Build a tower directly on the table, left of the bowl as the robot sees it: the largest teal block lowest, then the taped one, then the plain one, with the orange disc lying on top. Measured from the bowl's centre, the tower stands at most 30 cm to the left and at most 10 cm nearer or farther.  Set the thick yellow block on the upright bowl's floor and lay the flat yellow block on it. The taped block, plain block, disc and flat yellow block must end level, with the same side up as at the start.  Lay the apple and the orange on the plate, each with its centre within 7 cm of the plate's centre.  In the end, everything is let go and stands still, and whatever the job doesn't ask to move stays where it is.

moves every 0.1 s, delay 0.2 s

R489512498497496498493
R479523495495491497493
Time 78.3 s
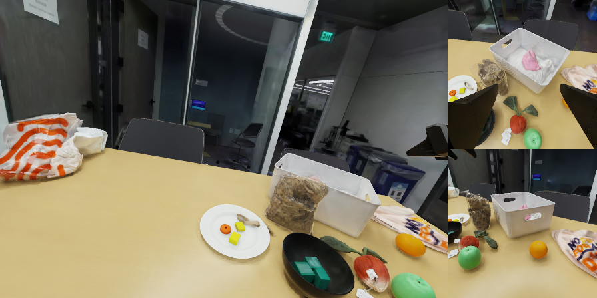C518 R629518353492565575599498512086

R466538493490483492489
R459546491487477487491
R455549490486472483488
R458547490486470482494
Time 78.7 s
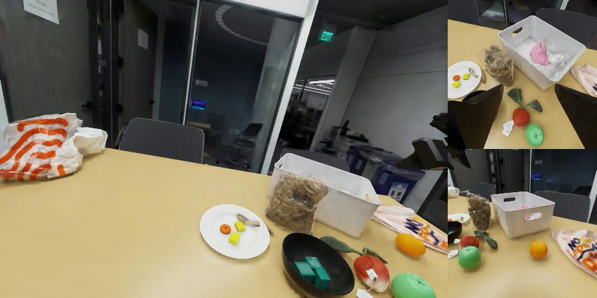C518 R617531350485575564594490533065

R461544490486469481487
R461542490487467481500
R462542491487467482500
R462542491487466483505
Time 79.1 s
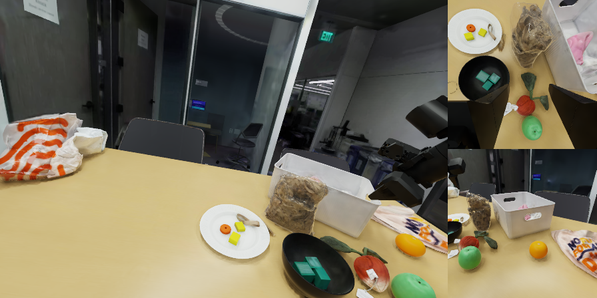C518 R600549345483590540566480572046

R460544490487465483500
R458545490487465484500
R457546490488468486500
R457546490489470488500
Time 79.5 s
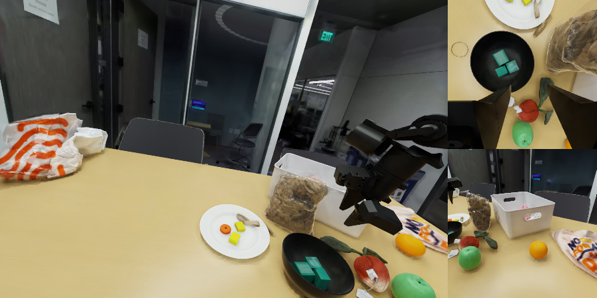C518 R584567341491598516520486597051

R466536492492479492500
R474527494495487495500
R487513498498495498500
R496505500
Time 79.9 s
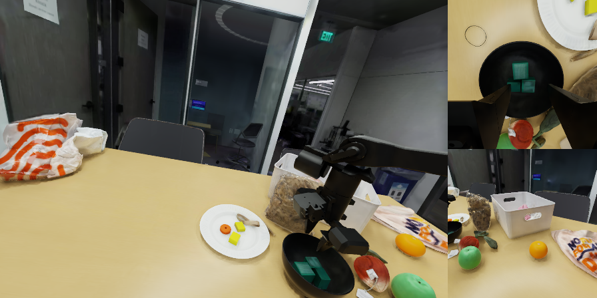C518 R571583337501600502488498599051

hold
hold
hold
hold
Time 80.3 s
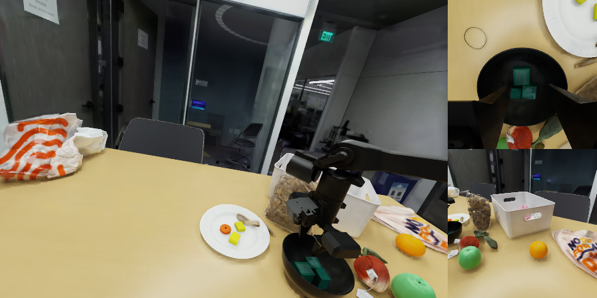C518 R570584337502600501487499599051

R503511497501499501500
R508524493
R508535494501498501500
R505538496
R502531499
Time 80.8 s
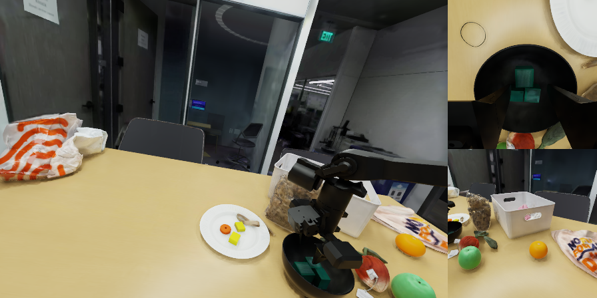C518 R572592335501600502485498599051

R500524500
R499515501
R500511500
R500506500500499500460
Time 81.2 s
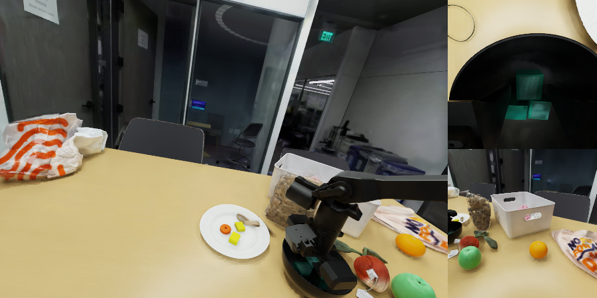C518 R572602335500600503484497599051

R500503500500499500460
R500502500500500500463
R500501500500500500468
R500500500500500500469
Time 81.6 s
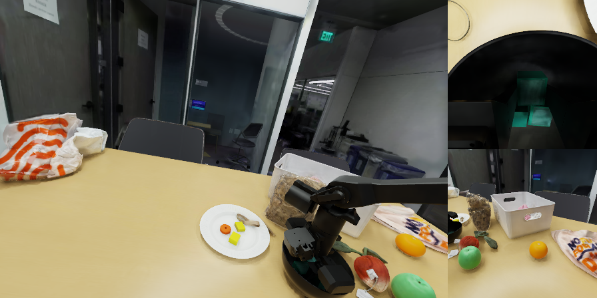C518 R572604335500600503484497599032

R500501500500500500469
R501490499499503500490
R501480499499506500490
R498464498500518501490
R496455495499528501490
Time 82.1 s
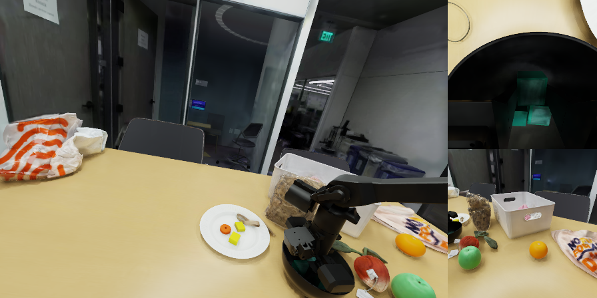C518 R573600334501600502487498599032

R490454491499535502490
R487459488498537501490
R479470485498538501490
R473478483499538502490
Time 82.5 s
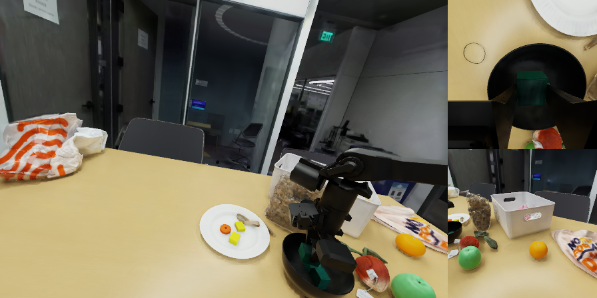C518 R569583332500600502531498595032

R470493481499537502490
R469502481498537502490
R470514482498538501490
R470521484498538501490
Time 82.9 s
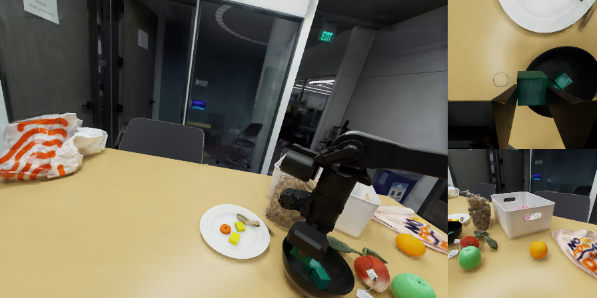C518 R557579324500600501574500567032

R474531487499537501490
R477537488499535502490
R486534493499526501490
R493529497499518501490
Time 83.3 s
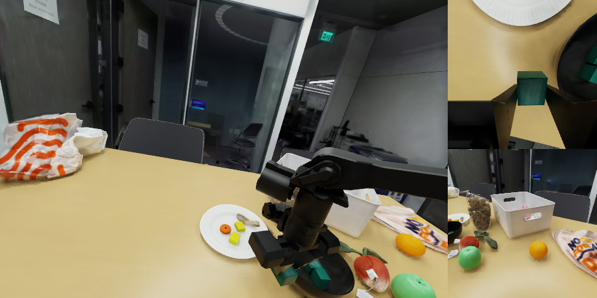C518 R547591318500600500597500522032

R497515500500508501490
R498504501
R499498501
hold
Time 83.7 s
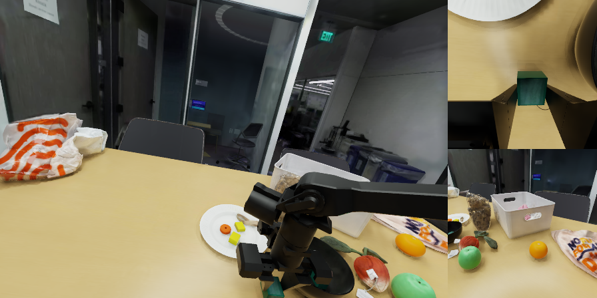C518 R545599318499600500600501506032

hold
hold
hold
hold
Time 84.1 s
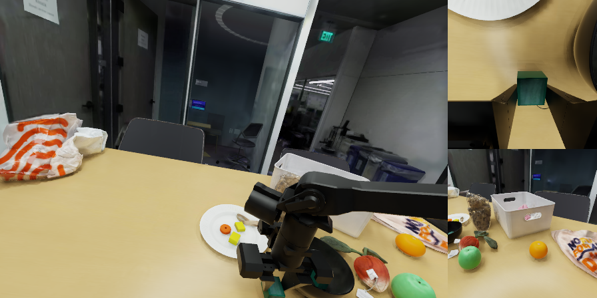C518 R545598318499600500600501507032

hold
R500509500499500499490
R499518500498500499490
R500519499
R500514500
R500506500500500499518
R500502500500500499518
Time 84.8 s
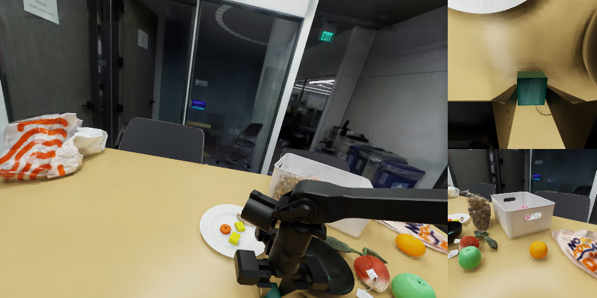C518 R545604318500600498600500506032

R500500500500500500517
hold
hold
hold
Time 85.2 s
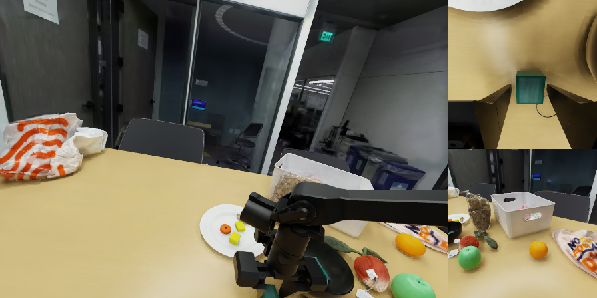C518 R545605318500600498600500506048

hold
R501489499
R501477499
R505458501
R510445504
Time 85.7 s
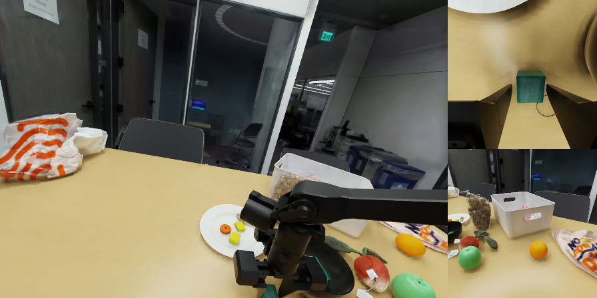C518 R545601317500600498600500506048

R527450514
R542461524501500501500
R552483532
R556497534
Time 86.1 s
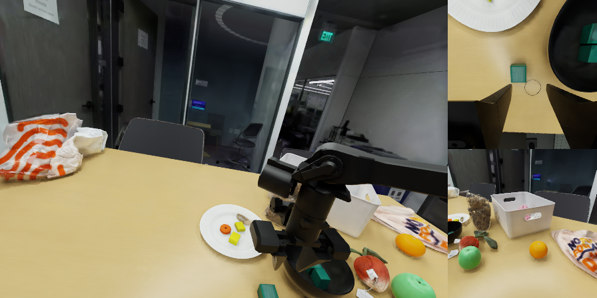C518 R555582323500600498600500506048

R554511534501500500500
R553518533
R537521524
R524521515
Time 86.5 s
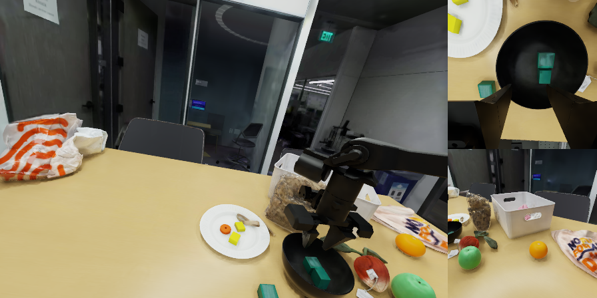C518 R576584336499600500600501506048

R509511506
R502504502
hold
hold
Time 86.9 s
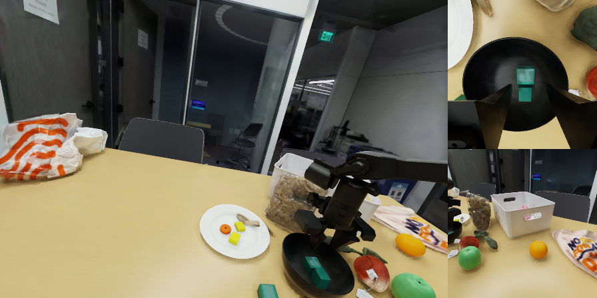C518 R583589340499600499600501506048

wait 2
R499516500500501499500
R497532501
R497536501
R498531501
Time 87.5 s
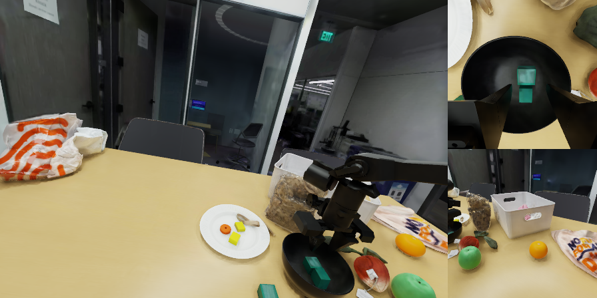C518 R582595340500600499600500506048

R500521500
R500514500
R500506501500500500460
R500503501500500499460
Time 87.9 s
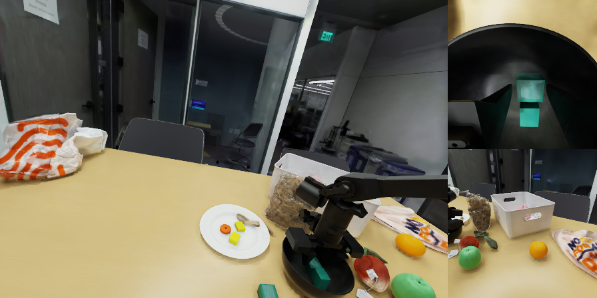C518 R582604340500600499600500506048

R499500500500500500465
R500500500500500500470
R500501500500500500470
R500500500500500500470
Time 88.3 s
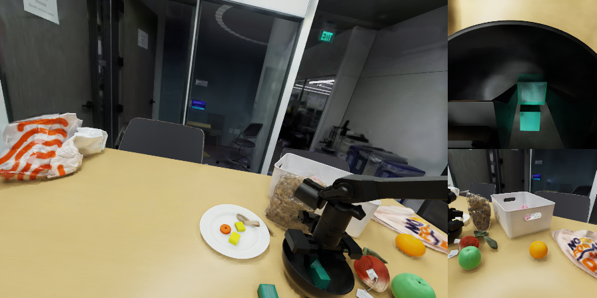C518 R582604340500600499600500506031

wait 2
R500490500
R501479500
R498461498
R496450495
R483447488
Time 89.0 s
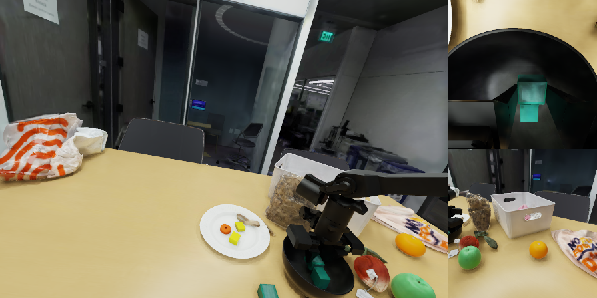C518 R582597340500600499600500506031

R472451481500500501490
R458466473499499502490
R452479469
R448498468
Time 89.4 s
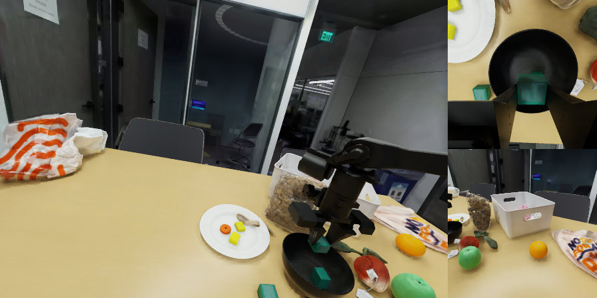C518 R571578334499600500600501506031

R448508469499500501490
R456524474
R462533478499500501490
R477534488
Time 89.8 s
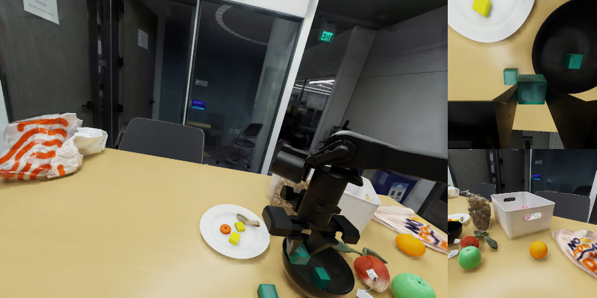C518 R551581321499600498600502506030

R489529494
R497515499
R499504499
hold
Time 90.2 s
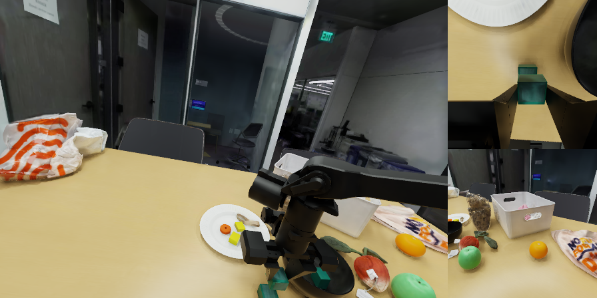C518 R545593318498600498600502507030

hold
hold
hold
R499508500497500501490
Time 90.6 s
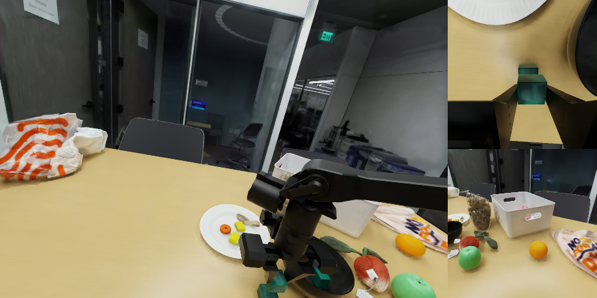C518 R545593318498600498600502507030

R499518499495500500490
R500519499496500500490
R500514500
R500506500500500500518
R500501499500500500518
